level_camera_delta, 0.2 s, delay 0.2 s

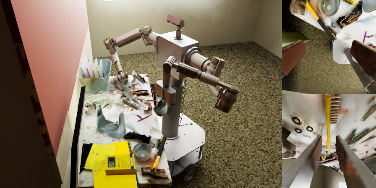R -113 1259 1775, 24 88 40, -85 0 52, 24. L 144 951 1227, -1 100 2, -54 -2 84, 84. Camera 1289, 0 56 83, 100 0 0

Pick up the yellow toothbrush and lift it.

R502510500500499500496 L500500500500500500500
